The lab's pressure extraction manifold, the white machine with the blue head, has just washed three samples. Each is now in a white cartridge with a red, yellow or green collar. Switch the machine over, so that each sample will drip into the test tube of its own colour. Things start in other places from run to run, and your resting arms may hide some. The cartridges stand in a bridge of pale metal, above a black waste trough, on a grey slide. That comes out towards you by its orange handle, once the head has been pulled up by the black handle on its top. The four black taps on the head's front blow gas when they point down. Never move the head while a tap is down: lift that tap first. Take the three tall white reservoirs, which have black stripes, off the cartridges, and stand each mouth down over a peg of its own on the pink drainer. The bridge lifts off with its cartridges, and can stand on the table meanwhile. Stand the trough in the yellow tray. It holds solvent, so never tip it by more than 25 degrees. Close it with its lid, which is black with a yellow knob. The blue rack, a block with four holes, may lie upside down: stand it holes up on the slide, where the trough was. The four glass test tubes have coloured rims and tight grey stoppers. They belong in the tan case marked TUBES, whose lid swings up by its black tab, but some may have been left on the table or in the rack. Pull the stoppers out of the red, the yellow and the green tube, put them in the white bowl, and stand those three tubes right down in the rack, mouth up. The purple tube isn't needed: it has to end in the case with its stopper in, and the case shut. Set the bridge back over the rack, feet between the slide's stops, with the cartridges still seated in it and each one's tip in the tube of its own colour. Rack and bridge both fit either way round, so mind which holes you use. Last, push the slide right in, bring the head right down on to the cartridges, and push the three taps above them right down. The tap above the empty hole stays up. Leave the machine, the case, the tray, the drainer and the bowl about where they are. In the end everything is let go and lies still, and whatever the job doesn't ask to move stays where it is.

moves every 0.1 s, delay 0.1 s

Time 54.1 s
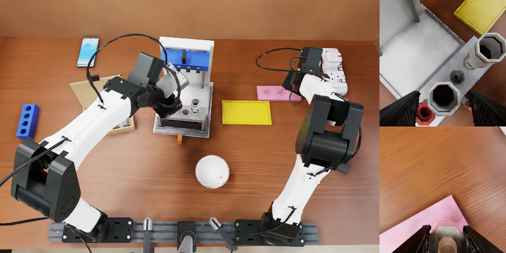C566 R599707382528585545587498450025 L492678351544583534561501420041

R501513503499500500490 L502505502
R501510503 L501502501
R501508503
R501508502
R500508500
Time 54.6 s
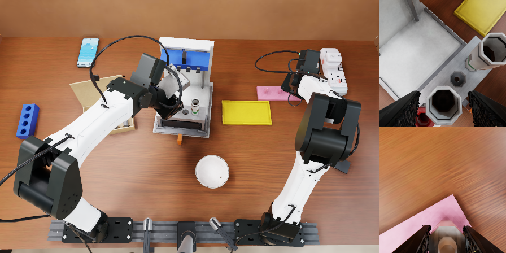C566 R599709383528585545587498450025 L492679352544583535561501421041

R500508500
R500508500
R500508500
R500508499
R500508500
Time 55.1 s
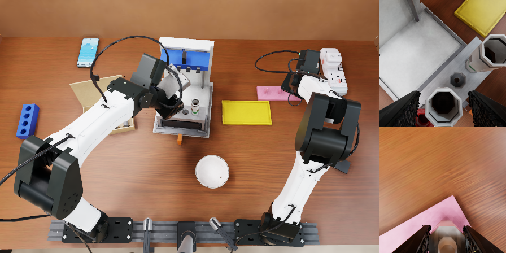C566 R599709383528585545587498450025 L492679352544583535562500421041

R500508499
R500508499
R500508498
R500508498
R500508498
R500508497
R500484502502499500490
R500461507506499500490
R499452508508499500490
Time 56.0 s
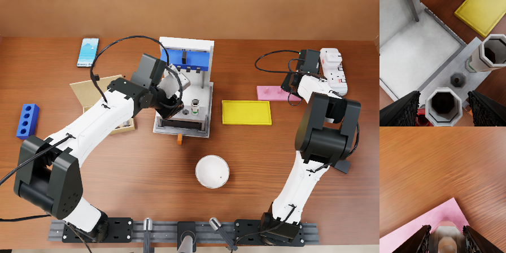C566 R599709383528585544587498450025 L492679352544583535562500421041

R499444511511499500490
R498440511512498500490
R497439510512498501490
R496440509511498501490
R496441508511498501490
